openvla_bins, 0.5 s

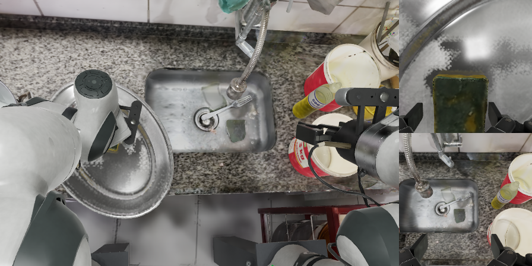R 252 -14 649, -15 -22 96, 99 0 16, 89. L -280 2 919, -22 28 93, -14 94 -32, 89. Camera 1084, 16 -25 -96

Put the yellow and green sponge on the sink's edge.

128 128 128 128 128 128 255 128 124 115 127 135 126 255
